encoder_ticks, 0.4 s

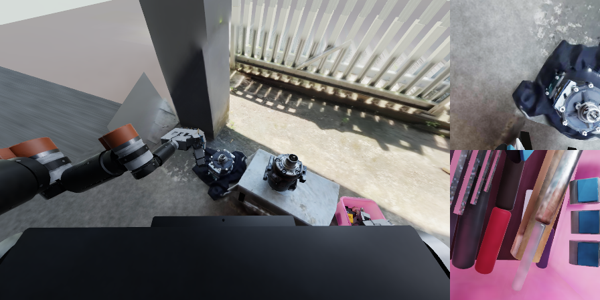R joints 111 -91 81 -4 -86 -86 -31, 270 -755 65, -16 -7 -98, 44 89 -13, 47, tips -99 -60 140, -106 -121 140, -81 -139 137, -53 -153 133. L joints -142 -84 -24 98 5 -76 116, 520 116 399, -32 -3 -95, 90 31 -31, 109, tips -102 46 144, -137 175 141, -108 191 140, -76 201 139. Torso joints 28. Base. Camera 129 -2 964, 61 -1 -79, -1 -100 0
3309,1016,2970,2004,1073,1073,1697,47,-99,-60,140,-106,-121,140,-81,-139,137,-53,-153,133,430,1089,1771,3165,2102,1182,3371,109,-102,46,144,-137,175,141,-108,191,140,-76,201,139,28,0,0,2048

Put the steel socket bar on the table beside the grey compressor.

3326,1018,2971,1966,1070,1076,1717,43,-99,-61,139,-103,-117,138,-78,-135,136,-50,-148,131,430,1089,1771,3165,2102,1182,3371,112,-102,46,144,-137,174,141,-108,190,140,-75,200,139,28,0,0,2048
